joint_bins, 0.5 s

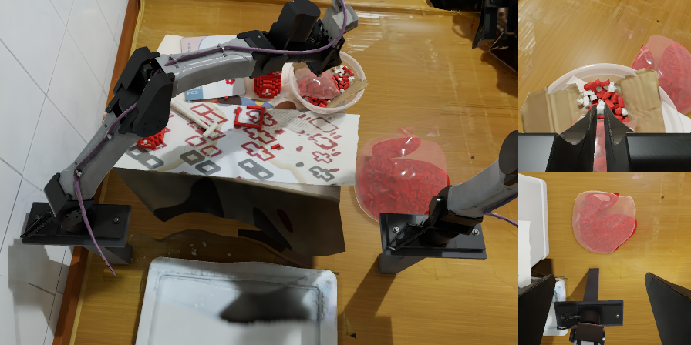R joints -10 86 111 -86 -5 -9, 281 -442 305, 48 -1 -88, 0 -100 1, 87. L joints -55 143 126 -6 9 4, 379 -179 124, 40 -82 -40, -90 -43 -1, 7. Camera -252 -9 868, 41 1 -91, 3 -100 1

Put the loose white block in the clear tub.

128 128 128 128 128 128 255 126 138 123 157 127 126 0
